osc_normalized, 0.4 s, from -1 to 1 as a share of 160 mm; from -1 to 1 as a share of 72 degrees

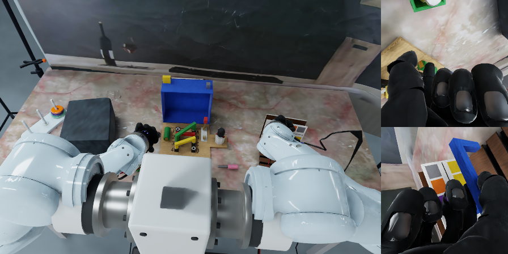R 438 -379 98, -7 -50 -87, -99 14 0, 9, tips -21 -132 200, 0 -151 183, -7 -127 124, 12 -123 117, 18 -112 91. L 391 131 79, 14 -22 -96, 99 6 13, 22, tips -6 131 209, 9 151 197, 4 121 123, 13 120 110, 28 119 94. Camera -191 -32 915, 64 2 -77, 7 -100 3

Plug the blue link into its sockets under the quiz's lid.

[-0.005, 0.156, 0.052, 0.003, 0.013, 0.101, 0.95, 0.000, 0.000, 0.000, 0.000, 0.000, 0.000, 0.000, 0.000, 0.000, 0.000, 0.000, 0.000, 0.000, 0.000, 0.000, 0.000, 0.000, 0.000, 0.000, 0.000, 0.000, 0.44, 0.000, 0.000, 0.000, 0.000, 0.000, 0.000, 0.000, 0.000, 0.000, 0.000, 0.000, 0.000, 0.000, 0.000, 0.000]
